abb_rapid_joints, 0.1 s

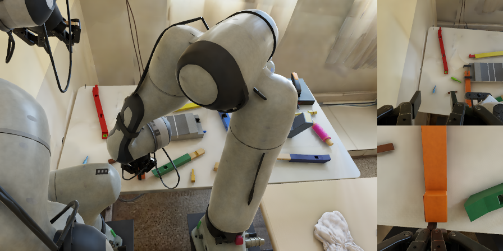R joints 62 2 -14 -162 21 157 25, 225 55 41, -14 2 -99, 5 -100 -3, 0. L joints 10 -63 -4 -139 -5 101 2, 312 223 530, 42 4 -90, 9 -100 0, 48. Camera -317 -1 922, 66 -13 -74, -12 -99 7
T_ROB_R: MoveAbsJ [61.7,1.7,-13.9,-161.9,21.0,157.3,25.1], vmax, fine, tool0;
T_ROB_R: g_MoveTo 0.5;
T_ROB_L: MoveAbsJ [9.7,-62.7,-4.1,-139.1,-4.6,101.2,2.2], vmax, fine, tool0;
T_ROB_L: g_MoveTo 47.6;

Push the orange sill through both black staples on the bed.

T_ROB_R: MoveAbsJ [60.7,5.2,-14.9,-158.4,19.3,154.8,23.9], vmax, fine, tool0;
T_ROB_R: g_MoveTo 0.0;
T_ROB_L: g_MoveTo 47.7;
